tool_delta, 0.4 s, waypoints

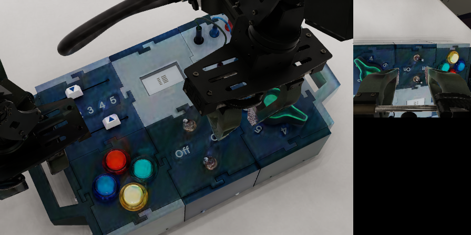R 67 578 248, -16 96 -23, -86 -25 -44, 40. L -164 655 212, 1 100 2, -89 2 -45, 31. Camera 742, 0 92 40, 100 0 0

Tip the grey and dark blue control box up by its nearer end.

R500500500500500500499 L501501513498501501501
